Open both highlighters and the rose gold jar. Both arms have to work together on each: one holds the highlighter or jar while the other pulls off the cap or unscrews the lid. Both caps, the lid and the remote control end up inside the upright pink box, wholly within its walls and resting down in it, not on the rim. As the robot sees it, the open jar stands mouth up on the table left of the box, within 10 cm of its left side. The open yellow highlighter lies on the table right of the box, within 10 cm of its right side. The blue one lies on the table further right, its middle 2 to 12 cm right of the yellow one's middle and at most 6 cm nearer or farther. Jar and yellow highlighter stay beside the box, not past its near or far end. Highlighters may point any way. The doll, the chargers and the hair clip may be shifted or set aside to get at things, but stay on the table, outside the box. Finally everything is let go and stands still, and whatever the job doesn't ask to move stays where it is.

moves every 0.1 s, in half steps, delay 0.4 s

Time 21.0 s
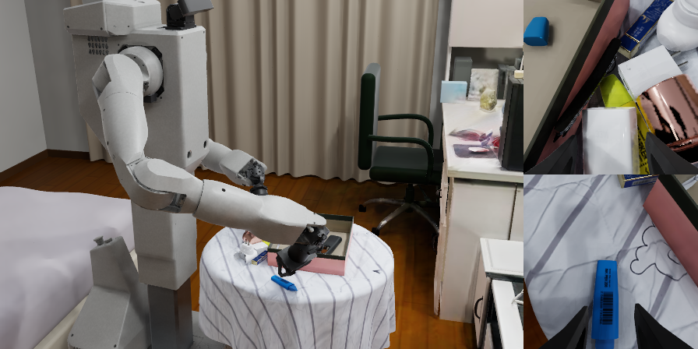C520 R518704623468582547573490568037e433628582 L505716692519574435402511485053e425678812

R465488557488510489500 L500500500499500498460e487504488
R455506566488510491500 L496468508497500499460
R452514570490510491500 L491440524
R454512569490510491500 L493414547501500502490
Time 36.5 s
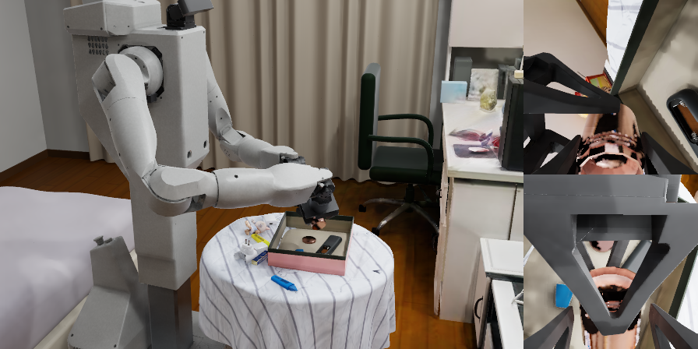C520 R544689667501579561596481522061e442640594 L543688668528550418490586549046e468674805

R458496483489494498500 L510492577531488517490
R432496494482492498500 L514492571531488517490
R415502500480492498500 L514494571533488516490
R412502508480490498500 L517494573533488516490
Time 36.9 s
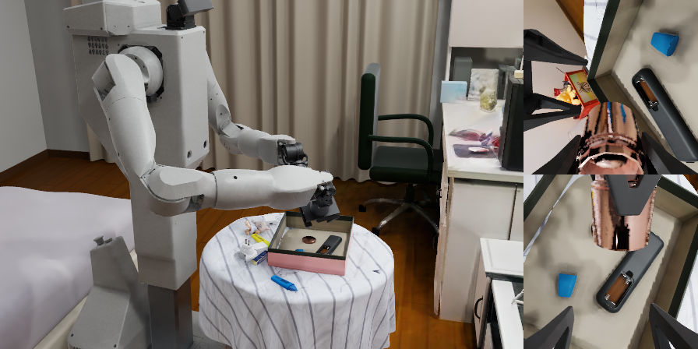C520 R543690662501580560596482522061e440639592 L540686687526567430479574563046e469670814

R411504506480490498500 L519494574533486516490
R412504508480490498500 L517494573533486516490
R412502508480490498500e453496480 L517494573534488518490
R414504515478490497500e462500488 L517496573534488518490
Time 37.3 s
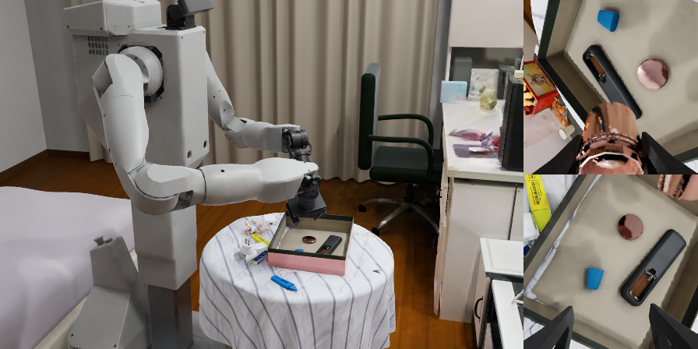C520 R530688662501587549594482530061e433636587 L542687702521584451464554576046e474665818

R412512528478490499500 L522498575534486518490
R427512545476488498500 L517508574534486518490e559442528
R439516557476488498500 L515514573534486518490e562434533
R462518573478488497500 L519548561527490512490e543452525
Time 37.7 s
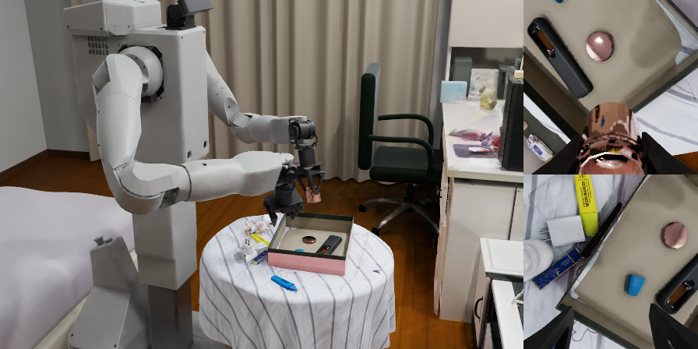C520 R511689664500594533591486540061e425634582 L545686719511597478450525583046e483659820

R482516589482488496500 L526578539518492504490
R499514589483490495484 L512594511507496502490
R504514583485490495484 L485598493502500506490e498506494
R505512570488490496492 L488566489e506494500
